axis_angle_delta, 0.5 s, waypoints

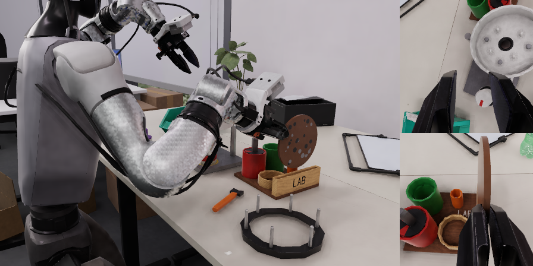R 349 -197 136, 88 2 -47, 4 -100 2, 5. L 307 89 242, 49 -41 -77, -87 -32 -38, 28. Camera -116 -660 327, 49 82 -29, 86 -51 0

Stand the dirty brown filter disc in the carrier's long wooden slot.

right position: 0.2 -0.5 -0.3; rotation: 0.34 0.50 -0.80 2.5; gripper: 0.0
left position: 0.0 0.0 0.0; rotation: 0.83 0.46 0.31 0.1; gripper: 2.9
